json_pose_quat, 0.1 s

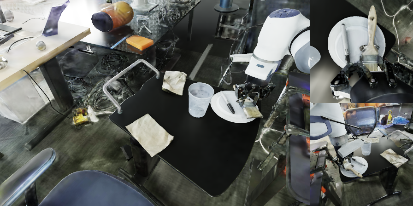R 322 -60 34, -2 1 -100, -86 -50 1, 53. Camera 406 595 566, 33 -65 -69, -90 -44 -2
{"arm": {"position": [0.322, -0.060, 0.034], "rotation": [0.002, 0.867, -0.499, -0.009], "gripper": 0.053}}

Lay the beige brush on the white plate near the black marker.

{"arm": {"position": [0.329, -0.061, 0.032], "rotation": [-0.001, 0.866, -0.501, -0.003], "gripper": 0.013}}
